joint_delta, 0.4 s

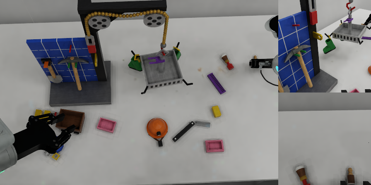R joints 47 90 33 46 56 -31 -140, 497 -306 32, 47 -3 -88, -6 -100 0, 29. L joints -36 -61 14 -91 101 42 11, 316 204 142, 53 -61 -59, -76 -65 0, 30. Camera 102 53 794, 39 -2 -92, -6 -100 0

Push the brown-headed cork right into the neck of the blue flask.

R522537508414561514428499 L500500500500500500500499
